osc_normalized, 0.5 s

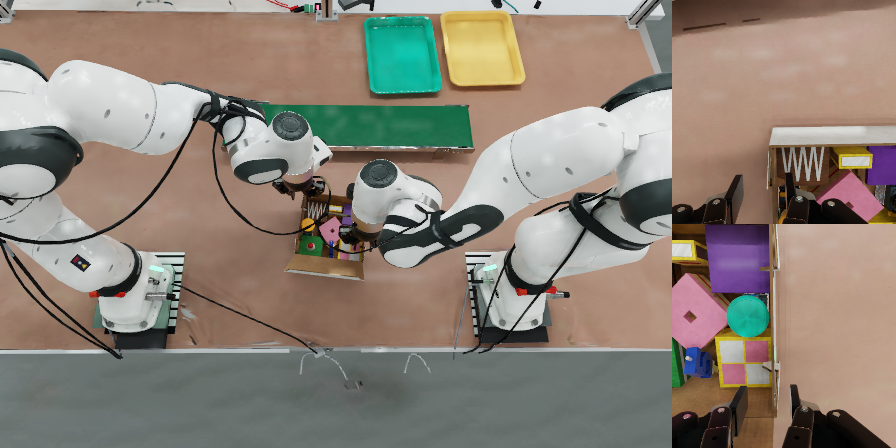R 58 -102 116, -12 1 -99, -12 -99 0, 40. L 204 69 118, 0 1 -100, -13 -99 -1, 39. Camera -224 -12 1124, 33 -2 -95, -1 -100 1

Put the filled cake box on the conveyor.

[0.001, -0.006, -0.117, 0.012, 0.008, 0.008, 0.10, 0.000, -0.003, -0.111, 0.000, 0.000, 0.000, 0.13]
